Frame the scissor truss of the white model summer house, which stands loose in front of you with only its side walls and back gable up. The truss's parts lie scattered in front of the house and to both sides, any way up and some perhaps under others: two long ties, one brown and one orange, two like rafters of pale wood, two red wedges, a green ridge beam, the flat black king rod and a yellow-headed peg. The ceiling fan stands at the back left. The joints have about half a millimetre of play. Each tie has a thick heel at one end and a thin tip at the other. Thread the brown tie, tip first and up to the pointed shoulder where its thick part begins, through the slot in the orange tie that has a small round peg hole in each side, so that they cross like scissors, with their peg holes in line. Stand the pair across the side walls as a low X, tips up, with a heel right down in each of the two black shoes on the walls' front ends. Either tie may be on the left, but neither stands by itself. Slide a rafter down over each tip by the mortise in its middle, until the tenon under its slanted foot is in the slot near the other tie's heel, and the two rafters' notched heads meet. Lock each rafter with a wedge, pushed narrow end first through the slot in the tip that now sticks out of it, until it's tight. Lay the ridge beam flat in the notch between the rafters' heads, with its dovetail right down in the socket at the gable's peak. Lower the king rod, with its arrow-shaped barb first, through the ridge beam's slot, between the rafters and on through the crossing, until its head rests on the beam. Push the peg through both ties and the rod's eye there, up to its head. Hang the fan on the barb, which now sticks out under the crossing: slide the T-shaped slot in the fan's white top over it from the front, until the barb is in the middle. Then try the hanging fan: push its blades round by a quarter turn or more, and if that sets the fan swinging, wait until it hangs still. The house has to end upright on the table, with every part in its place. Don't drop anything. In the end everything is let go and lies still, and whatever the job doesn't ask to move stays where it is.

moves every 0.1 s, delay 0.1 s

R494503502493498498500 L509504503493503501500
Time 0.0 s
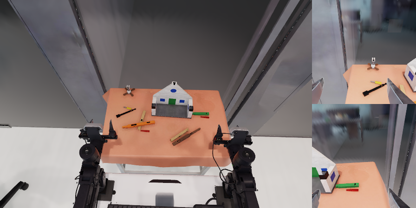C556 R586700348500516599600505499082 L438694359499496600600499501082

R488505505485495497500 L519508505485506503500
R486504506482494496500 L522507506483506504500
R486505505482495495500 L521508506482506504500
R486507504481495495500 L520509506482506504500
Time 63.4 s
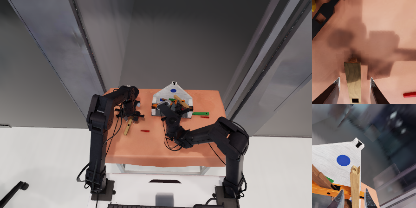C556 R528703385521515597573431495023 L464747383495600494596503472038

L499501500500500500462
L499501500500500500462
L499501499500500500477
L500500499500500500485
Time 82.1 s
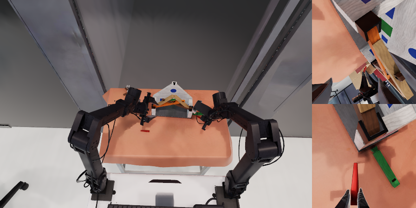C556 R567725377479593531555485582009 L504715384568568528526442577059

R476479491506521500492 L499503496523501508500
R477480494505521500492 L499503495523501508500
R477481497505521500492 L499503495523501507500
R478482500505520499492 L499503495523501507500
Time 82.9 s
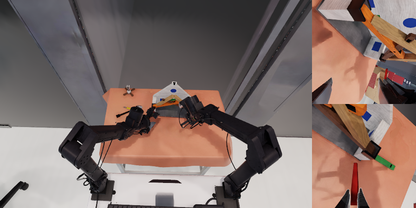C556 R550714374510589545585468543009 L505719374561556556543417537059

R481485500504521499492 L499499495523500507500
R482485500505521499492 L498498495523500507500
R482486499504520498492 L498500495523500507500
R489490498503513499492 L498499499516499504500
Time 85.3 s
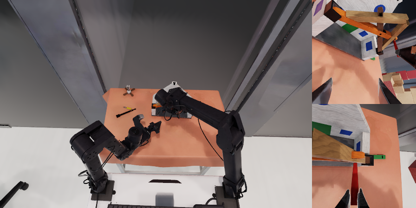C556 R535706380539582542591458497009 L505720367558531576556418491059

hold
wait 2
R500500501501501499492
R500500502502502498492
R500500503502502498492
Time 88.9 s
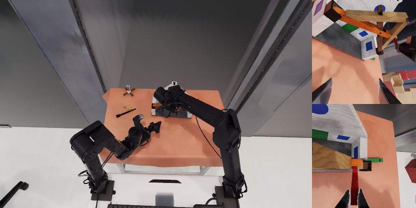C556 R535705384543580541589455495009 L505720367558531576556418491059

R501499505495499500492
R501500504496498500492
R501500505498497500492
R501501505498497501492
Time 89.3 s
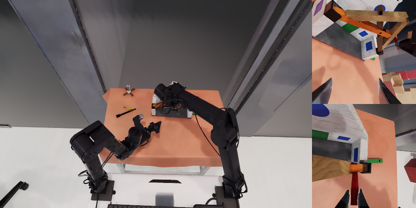C556 R535705386543582538589454499009 L505720367558531576556418491059

R501500506499497501492
R500500506
R500499506499498501492
R500499506
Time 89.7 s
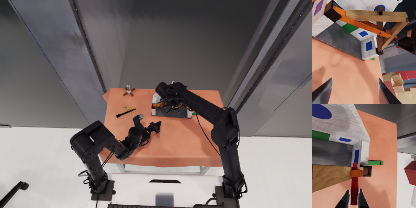C556 R536705387541583538589455503009 L505720367558531576556418491059

R500499505501500500492
R500499504
R500499504
R501499504
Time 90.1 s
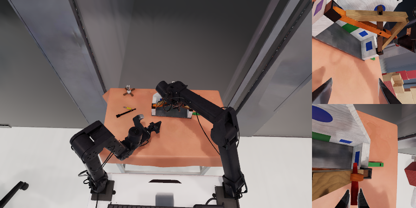C556 R536705388541583538589455504009 L505720367558531576556418491059

R501499504
R500500505
R500499505
R501499506
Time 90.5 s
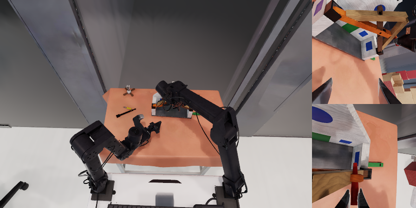C556 R536705389541583538589455504009 L505720367558531576556418491059

R501500507
R500500507
R500500500500500500492
hold
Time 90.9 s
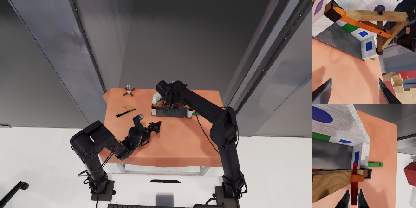C556 R536705389541583537589454504009 L505720367558531576556418491059

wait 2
R500500500500500500514
R500501500500500500510
R500500500500500500507
hold
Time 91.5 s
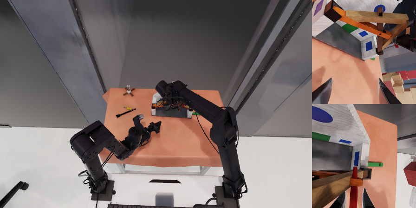C556 R536705389541583537589454504019 L505720367558531576556418491059

hold
hold
R495494496 L493489493
R491487492499498500500 L487477487
R490485489 L485475485
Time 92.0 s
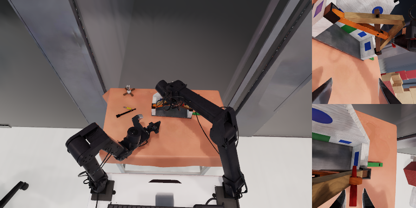C556 R535703388541583537589454505019 L503716366558530576555417490059

R489493488498496501500 L484479483497500502500
R488499489497493501500 L483480482497500502500
R487501491496492502500 L484482482497500502500
R483505492496489504513 L484483482497500502500
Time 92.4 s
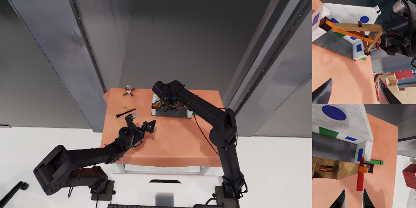C556 R531701385539584538588454511019 L497704360558528576554417489059

R482510492495487504513 L484480482497500502500
R482511493495486504507 L485478484497499502500
R479513492494483504500 L491490491497499502500
R476515491494481505500 L496501497497500502500
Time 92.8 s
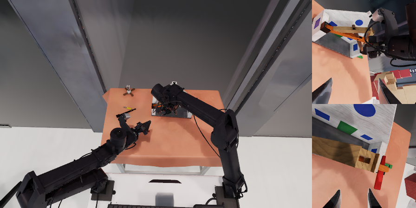C556 R527705382531587538586457527031 L491695354558529576555417490059

R473517490493479505500 L499504499
R472516491493479506500
R473516491493479506500
R473516490493479506500
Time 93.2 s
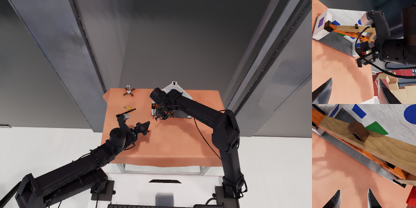C556 R520712379518592536578465551031 L491696353557531576556418491059

R472516489493478505500
R472516489493478505500
R473519489492478505500
R474521488492478505500
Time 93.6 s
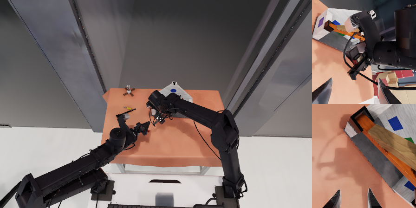C556 R512717377504595531564473572031 L491695353558532575556418492059

R473520488492478505500
R472519488492478505500
R472519488492478505500
R473518488492479505500
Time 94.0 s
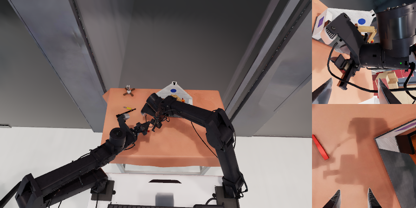C556 R505725374493597522544483588031 L491695353558532575556418492059

R481510491495486504500
R482509491495487504500
R481509492495487504500
R482511490494486504500
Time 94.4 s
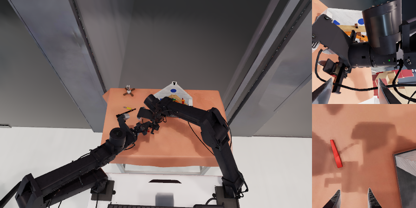C556 R500730372487598514528489596031 L491695353558532575556418492059

R488506491495491503500
R489504492496492503500
R489505492496492503500
R489506491496492503500
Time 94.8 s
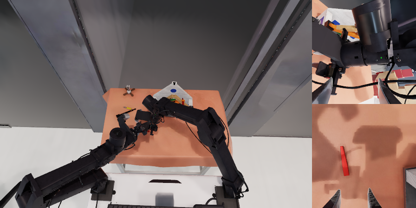C556 R497733372484598510517493598031 L491695353558532575556418492059

R489505492496493503500
R489504492496493503500
R490505492495493503500
R491505492495493502500
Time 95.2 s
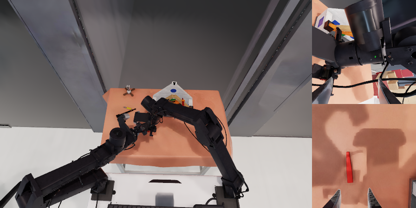C556 R494735371482598506510496599031 L491695353558532575556418492059

R493502493496495502500
R495500493497498502500
R496499494497499502500
R496499494497499502500
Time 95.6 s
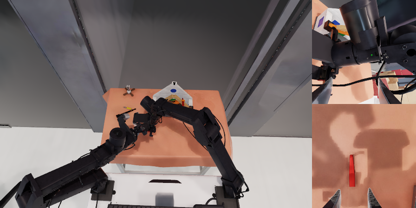C556 R494736371482598504506497600031 L491695353558532575556418492059

R496499494498499502500
R496499494498499502500
R497499496
R497499498
R499499500
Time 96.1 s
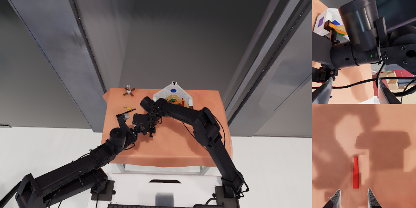C556 R493736369481598502505499600031 L491695353558532575556418492059

hold
hold
R499506500
R499511500
R499511500
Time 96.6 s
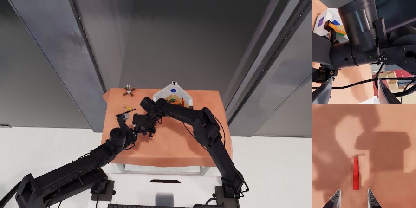C556 R493737369480598502505499600031 L491695353558532575556418492059

R499512500
R500512500
R500512499
R500509499
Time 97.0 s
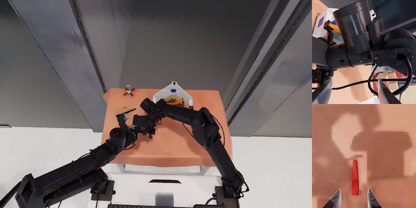C556 R492740369480598502505499600031 L491695353558532575556418492059

R500509500
R500510500
R501511499
R501508499
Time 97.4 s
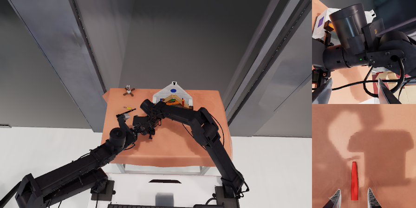C556 R492742369480598502505499600031 L491695353558532575556418492059

R501505500
R500504500499500500469
R501504500499500500469
R501504500499500500484
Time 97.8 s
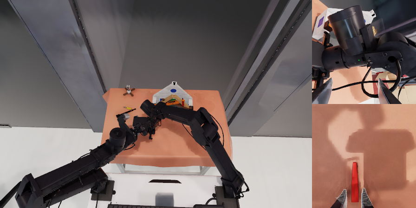C556 R492743369479598502505499600013 L491695353558532575556418492059

R501504500499500499492
R501503500499500499492
R502503500500500499492
R502503499
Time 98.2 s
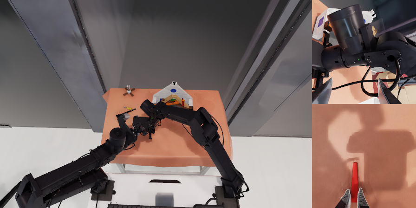C556 R492743369479598502505499600009 L491695353558532575556418492059

R502503499
R502503500
R502503500
R502503500
R502503500
R502503500
R502503500
R503489500500501500492
R503476499500502500492
R509468500498507501492
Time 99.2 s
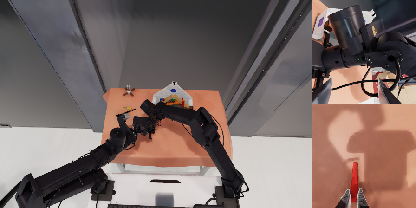C556 R492742369479598501505500600009 L491695353558532575556418492059

R511462504499511504492
R517465505498516506492
R521470504496519506492
R521471505496520506492
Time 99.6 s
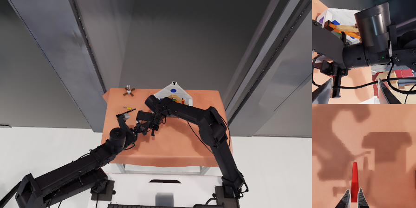C556 R498732369477597501520503598009 L491695353558532575556418492059

R519470505497520506492
R520470505497520507492
R520471505497520507492
R520471505497520507492
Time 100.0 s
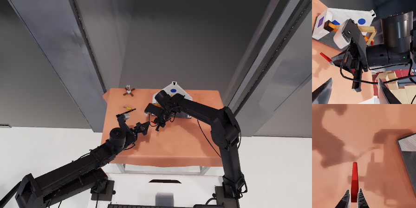C556 R508723370473596503544509589009 L491695353558532575556418492059

R520471505497520506492
R517474504497518506492 L509509507500499500500
R514478503497516505492 L518519514500498500500
R511482502497514505492 L520520516501497499500
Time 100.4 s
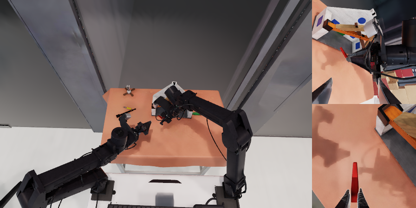C556 R515715371468595507564516575009 L493698355558533575557418492059

R506484502497513505492 L519517517502496498500
R503485503497514505492 L520517518503496497500
R501486503498513504492 L519516517503496497500
R498488504498513504492 L520514518503496497500
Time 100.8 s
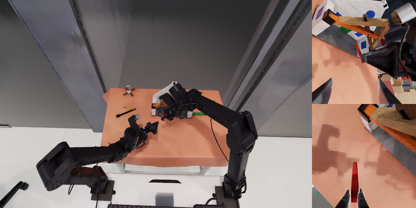C556 R518711372466594509575521563009 L501709361555534576558419495059

R496489505498514504492 L522515519503496497500
R495489506499514504492 L520515517502497498500
R495488508500515504492 L519515516502497498500
R494488508500514505492 L520516517502497498500
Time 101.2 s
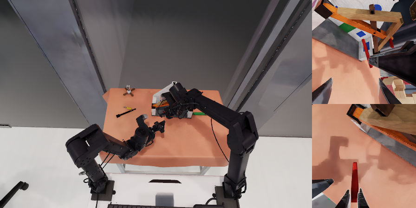C556 R517710373465593510584526548009 L510717367553533578558418496059

R494487507500513505492 L518517515502497498500
R495488506501509504492 L510509510502497498500
R494487507501512504492 L503501504
R493486509500517505492 L499497501
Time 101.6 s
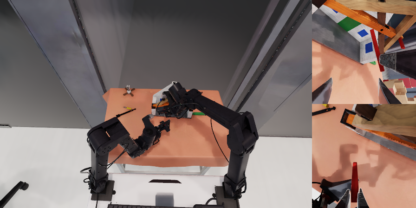C556 R516710374464592513589530534009 L516723371551532580557418496059

R492485510499520506492 L498498500
R492485511499521506492 L498499500
R492486512499520506492
R492487513499518505492
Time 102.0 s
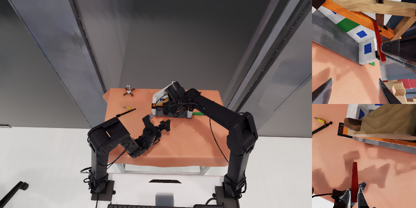C556 R513707376463591518593535511009 L516723372551531580556418496059

R495490513500513503492
R498493512500507502492
R499494510501504501492
R499494509501503501492
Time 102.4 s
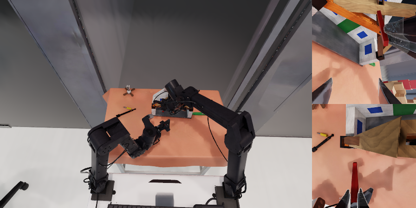C556 R511705379463590522592538498009 L516723372551531581556418496059

R500494510501503501492
R500494510
R500494507
R499494504
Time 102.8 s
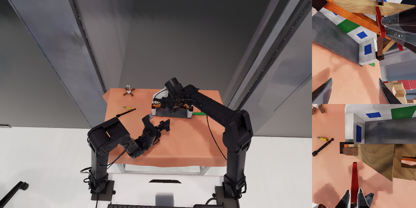C556 R511705382463590522592539496009 L516722372551531581556417496059

R499494502
R499495502
R500495502
R500494502
R499495502
R500496502
R500497501
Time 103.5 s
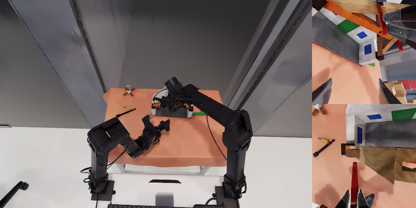C556 R511705383463590523592539496009 L516722372551531581556417496059

R500498501
R500498501
R500498500
hold
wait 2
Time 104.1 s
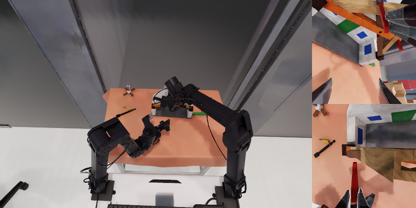C556 R511704383463590523592539496009 L516722372551531581556417496059

hold
R501500501
R501500503500501500492
R501500504
R501501504
R500503502
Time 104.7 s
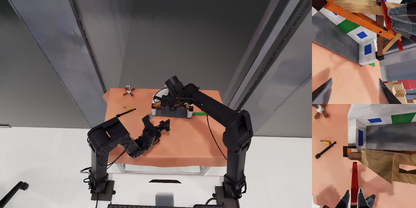C556 R511703384463589524592540495009 L516722372551531581556417496059

R500504502
R500504501
R500504500
R500504500
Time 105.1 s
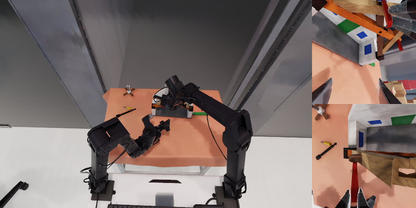C556 R511703384462589525592540495009 L516722372551531581556417496059

R500504500
R501503500
hold
hold
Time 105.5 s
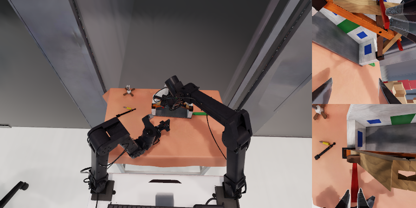C556 R512704384463590524592539495009 L516722372551531581556417496059

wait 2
R500501500500500499492
R500501501
R500500502
hold
R500500501
R500501501
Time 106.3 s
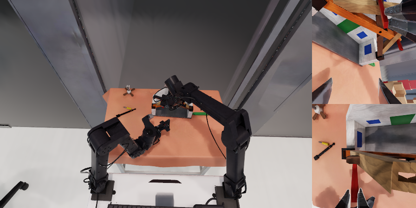C556 R512704385463590524592539495009 L516722372551531581556417496059

R500501502
R500501502
R500501502
R500501502
R500500503
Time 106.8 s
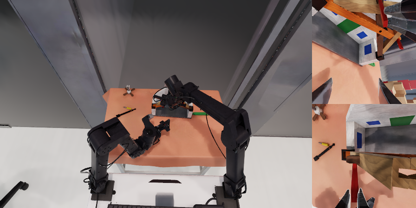C556 R512704385464590524592539495009 L516722372551531581556417496059

R501500504
R500500504
R500500504
R500500504
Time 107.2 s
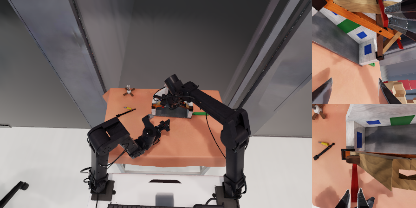C556 R512704385464590523592538495009 L516722372551531581556417496059

R500500504
R500500504
R500500503
R500500503
R500500503
R500500503
R500500503
R500499500499501499492
R500498497496501499492
R500499497497501500492
R500499497
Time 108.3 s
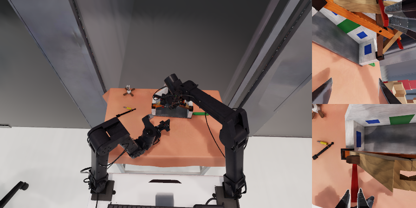C556 R512704385465591521593537494009 L516722372551531581556417496059

R500499497
R500500497
R500499497
R500499497
R500500497
R500500497
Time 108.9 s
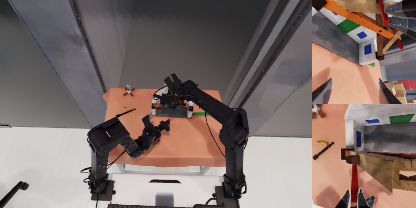C556 R511704385464591521592538493009 L516722372551531581556417496059

R500499498
R500500498
R500500497
R501500498
R501500498
R500500498
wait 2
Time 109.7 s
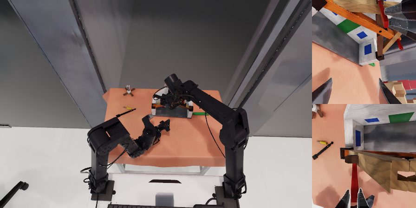C556 R512704385465591521592538493009 L516722372551531581556417496059

hold
hold
R500499500501500499492
hold
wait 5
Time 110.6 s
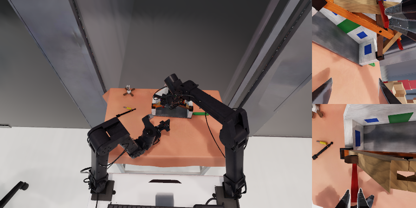C556 R512704385465591521593537493009 L516722372551531581556417496059

R500499501
R499499501
hold
R499500501
